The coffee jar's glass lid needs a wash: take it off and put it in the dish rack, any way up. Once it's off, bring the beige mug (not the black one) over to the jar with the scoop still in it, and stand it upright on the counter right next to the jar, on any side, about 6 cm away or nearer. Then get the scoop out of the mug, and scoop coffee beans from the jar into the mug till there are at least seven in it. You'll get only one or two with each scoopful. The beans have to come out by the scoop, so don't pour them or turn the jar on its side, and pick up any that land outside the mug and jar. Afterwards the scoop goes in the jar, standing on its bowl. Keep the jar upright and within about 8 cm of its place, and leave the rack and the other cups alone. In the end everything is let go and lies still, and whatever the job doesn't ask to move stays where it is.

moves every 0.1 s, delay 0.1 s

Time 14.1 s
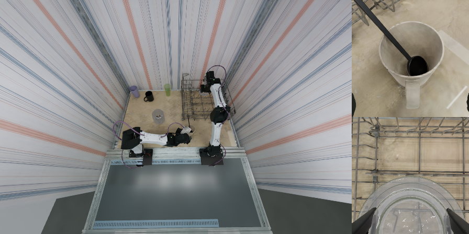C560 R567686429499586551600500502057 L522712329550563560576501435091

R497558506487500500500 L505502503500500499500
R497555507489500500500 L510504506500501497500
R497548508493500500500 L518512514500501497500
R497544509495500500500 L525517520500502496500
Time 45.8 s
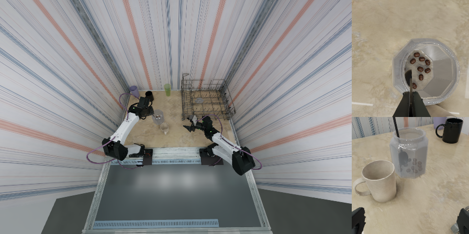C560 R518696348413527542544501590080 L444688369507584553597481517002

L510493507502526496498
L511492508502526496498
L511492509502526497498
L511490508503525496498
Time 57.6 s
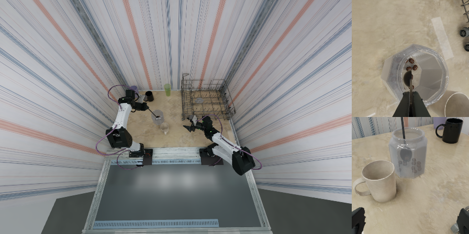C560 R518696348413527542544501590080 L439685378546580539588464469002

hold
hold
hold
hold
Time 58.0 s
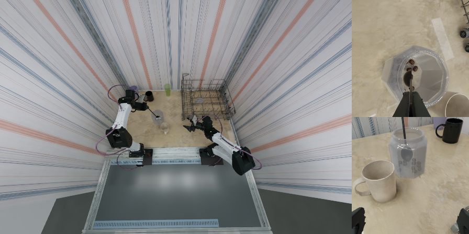C560 R518696348413527542544501590080 L439685378546579540588464469002

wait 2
L500497498498499497498
L500493497497499494498
L497482497496497490498
L495476495493495485498
L493473493492494483498
L493475492490493482498
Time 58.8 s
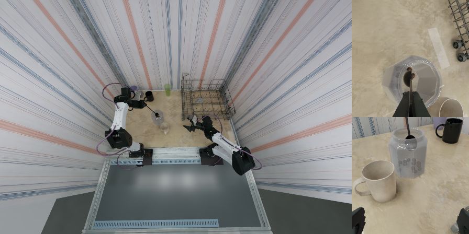C560 R518696348413527542544501590080 L435676380549574546587460471002

L496474486491493484498
L499471481494492486498
L509477472495498489498
L518480463497504492498
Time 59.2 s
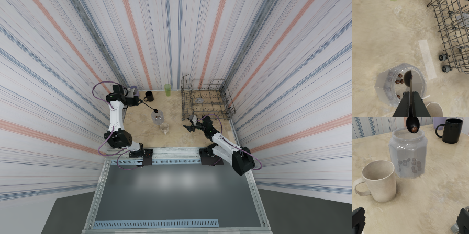C560 R518696348413527542544501590080 L431665379553568551584450479002

L528487457498512495498
L533495455498517497498
L537507458498520498498
L539518460497521499498
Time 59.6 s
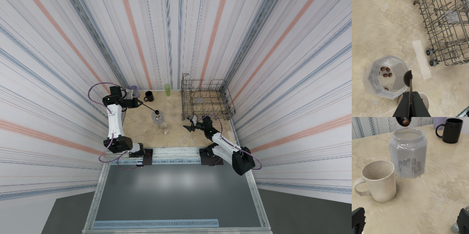C560 R518696348413527542544501590080 L436659369558565550581449472002

L537532463496520500498
L533539468496517501498
L528541475498512505498
L523538484502508508498
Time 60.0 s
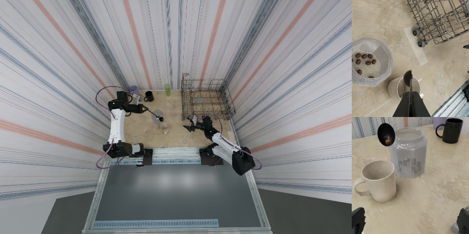C560 R518696348413527542544501590080 L447666359565566538576449459002

L517534489505503512498
L512532493506499514498
L511526494506496516498
L510522494506494517498
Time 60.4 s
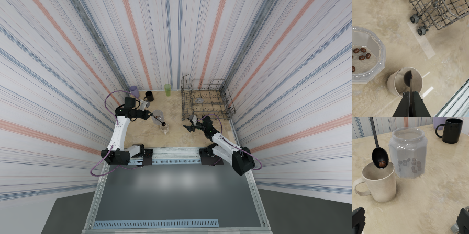C560 R518696348413527542544501590080 L454674353561570537577459451002

L510516495507493517498
L509515495507492518498
L508513495508492518498
L508513495508492519498
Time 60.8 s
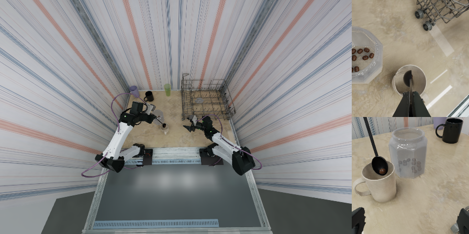C560 R518696348413527542544501590080 L461676348551574543581475446002

L507513495509491519498
L507512496510491519498
L506510497510491518498
L505509497510491517498
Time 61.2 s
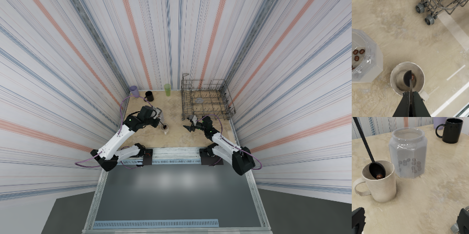C560 R518696348413527542544501590080 L468677342540577550582494443002

L505508498509492517498
L506507497508493517498
L503502496506495515498
L501497495505496513498
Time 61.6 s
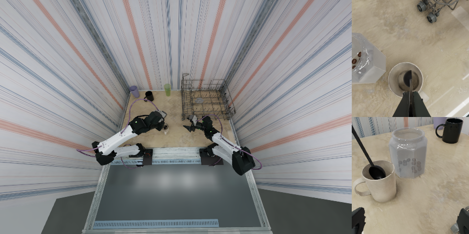C560 R518696348413527542544501590080 L474677339532577555581507442002

L494488498501498508498
L490483500497499505498
L483477504494498500498
L480476507492498498498
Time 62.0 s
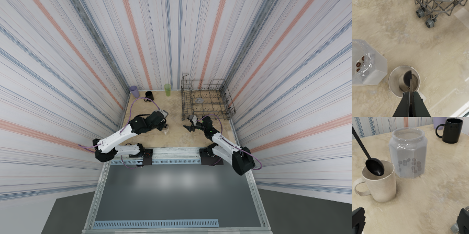C560 R518696348413527542544501590080 L475670338533576557582507444002

L478482510491495497498
L479487511491492497498
L480494512490489497498
L480497514490487496498
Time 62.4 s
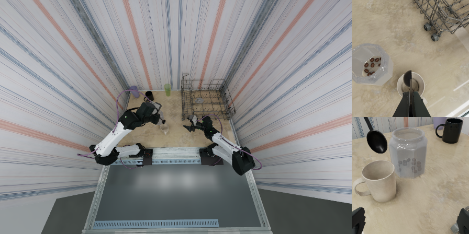C560 R518696348413527542544501590080 L467658344534574558588496453002

L479498516491484495498
L478498517491483494498
L479498520492481495498
L478499524493480496498
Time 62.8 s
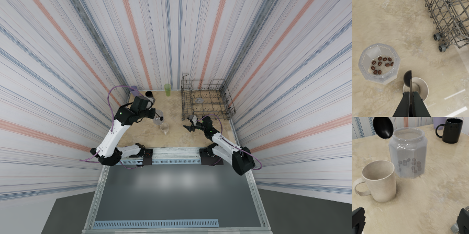C560 R518696348413527542544501590080 L460654350531574561594486469002

L479504529494479499498
L478507533494478500498
L479508536495478501498
L478508539496477502498
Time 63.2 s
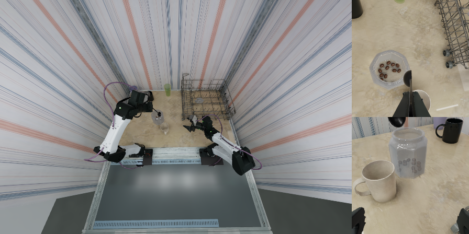C560 R518696348413527542544501590080 L454651360523574563597480489002

L483517535497481503498
L488526532497486504498
L494540526496491504498
L498552524495495505498
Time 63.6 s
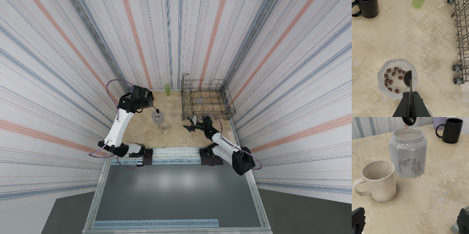C560 R518696348413527542544501590080 L451654368514576564598479504002

L500557519495496503498
L500552516497496500498
L498545512500496497498
L497539508502496494498
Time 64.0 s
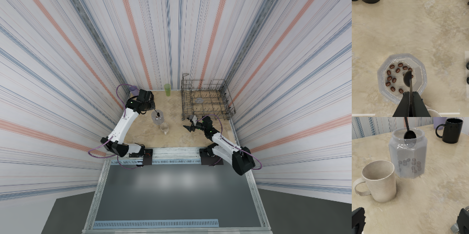C560 R518696348413527542544501590080 L450673372510581558598482509002

L497533503503496493498
L497530501504496493498
L498526500502497495498
L497523499501497497498
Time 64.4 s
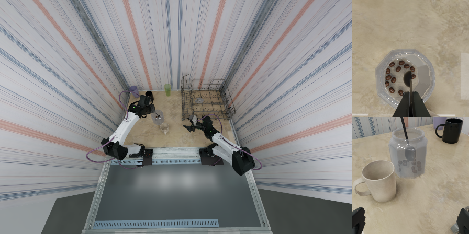C560 R518696348413527542544501590080 L449682371512580558597477511002

L498514501
L498509501
L498506501
L498507500
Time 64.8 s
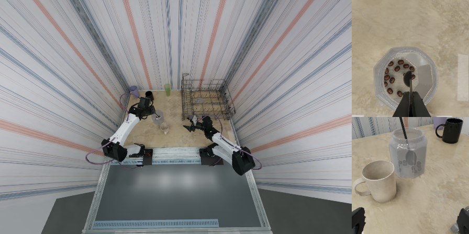C560 R518696348413527542544501590080 L449685371514579559596474512002

L497508499
L497508499
L497507499
L498504500
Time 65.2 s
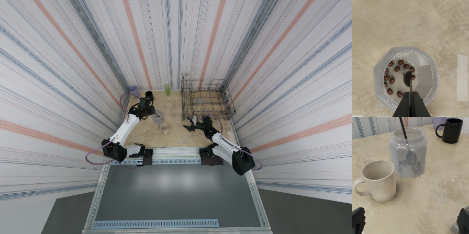C560 R518696348413527542544501590080 L449687371514579559596474513002

L498502500
hold
hold
hold
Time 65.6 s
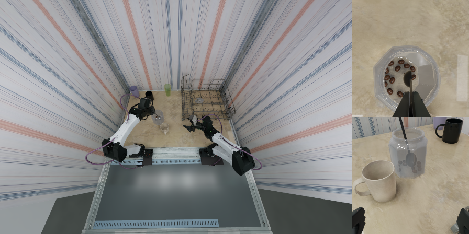C560 R518696348413527542544501590080 L448687371514579559596474513002

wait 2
L499502500
L498504501498499501498
L498508503497499501498
L498511505496499502498
L500514507494499502498
L502518508493500503498
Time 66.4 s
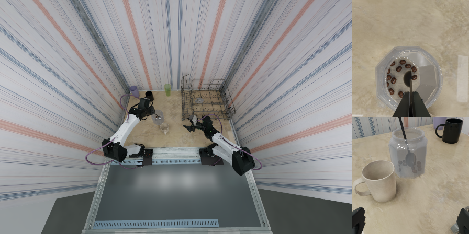C560 R518696348413527542544501590080 L448688371513580559596474514002

L503516509494500502498
L504513507494501502498
L507513506494502502498
L510513505494503503498
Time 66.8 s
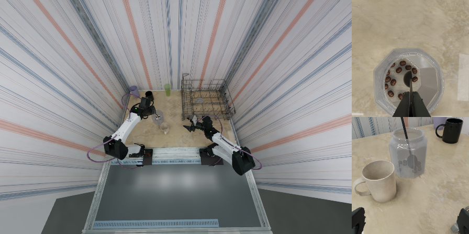C560 R518696348413527542544501590080 L448689374513581558596475515002

L513513504494504503498
L515513503494504503498
L517513502493505503498
L518513501493506503498
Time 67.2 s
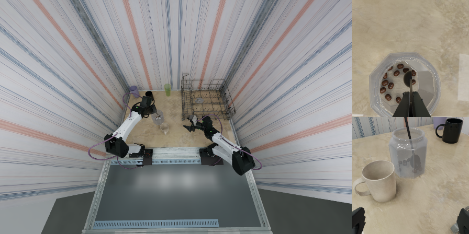C560 R518696348413527542544501590080 L450689375513581558596475513002

L515513501493505502498
L513513499493504502498
L509510498494503502498
L507508499495502502498
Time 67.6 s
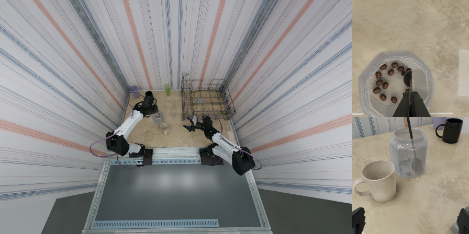C560 R518696348413527542544501590080 L453691376514582556596476511002

L506507499495502502498
L505507499495502502498
L505507499496502502498
L505507499496502502498
L504506498496502502498
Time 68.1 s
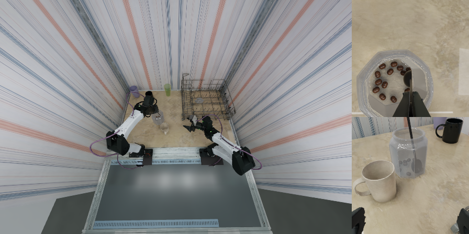C560 R518696348413527542544501590080 L454692376515583554597476510002

L502504498497501502498
L501503497
L500503496
L499503496
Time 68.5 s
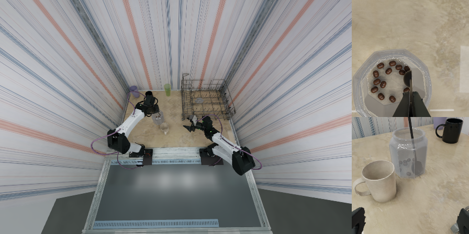C560 R518696348413527542544501590080 L455692377514583553597477510002

L499503497
L499503497
L499502497
L499502498
L499502499
L499502499
L499502499
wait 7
L499500499
hold
L499497499501500500498
L498494499
L497491497503500499498
L497489496504500498498
L493487494504499498498
L489485492505498498498
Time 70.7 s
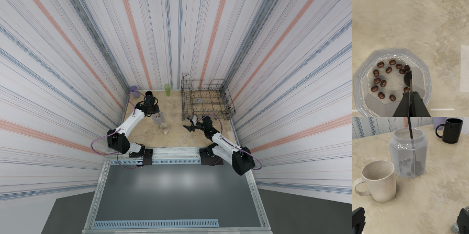C560 R518696348413527542544501590080 L455692376514584552597478510002

L487484491506497498498
L486482493508497497498
L488482497509497496498
L491482500509498496498
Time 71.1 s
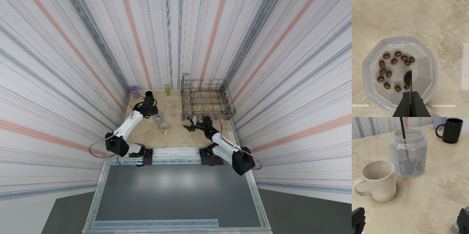C560 R518696348413527542544501590080 L452691372513585551597478512002

L493483502508501494498
L492483502507504491498
L484482501507505488498
L480480500507506486498
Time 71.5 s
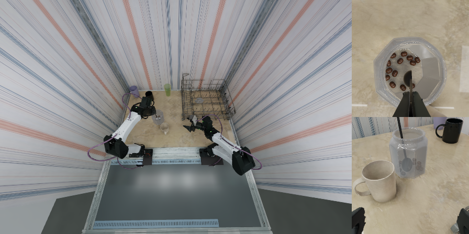C560 R518696348413527542544501590080 L448691371514584552596476514002

L480480501508505488498
L483482503509504490498
L494484503509505493498
L501485503509505495498
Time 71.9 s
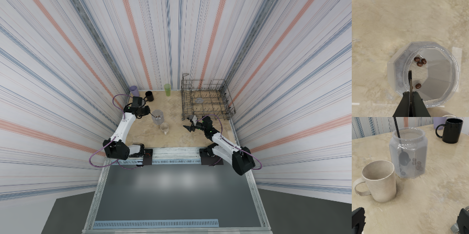C560 R518696348413527542544501590080 L439689371520583552593467516002

L504485503509505497498
L504485503509504497498
L503485504509504497498
L503485504509503497498
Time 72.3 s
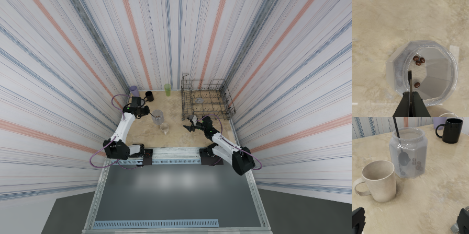C560 R518696348413527542544501590080 L439689370522583552593466514002

L502485505508502498498
L502488506507502498498
L501492507505501499498
L500495507504500499498
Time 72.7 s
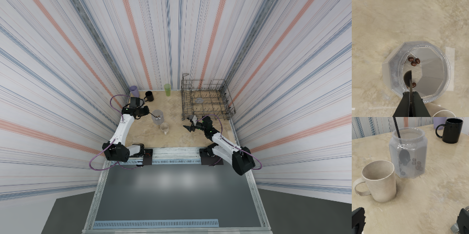C560 R518696348413527542544501590080 L440687370525580555593464511002

L500497504
L500499502
hold
hold
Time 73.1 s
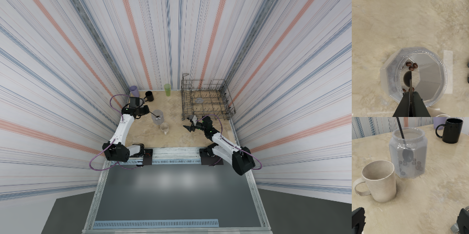C560 R518696348413527542544501590080 L440686371526578557592463509002

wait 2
L498501500499496500498
L497501500499493501498
L497501498498487501498
L497502497498482501498
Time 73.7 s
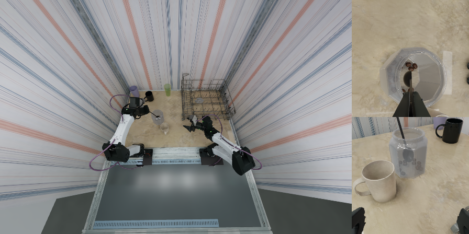C560 R518696348413527542544501590080 L440686371525578557592462512002

L499502496497480502498
L499503495497478502498
L499503496497477502498
L498503495497476503498
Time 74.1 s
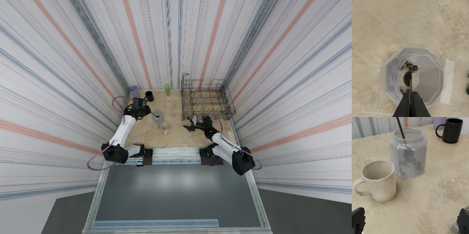C560 R518696348413527542544501590080 L441686370516579559590463525002

L497503494496475503498
L496503494496475503498
L496503494495475503498
L496502496495475504498
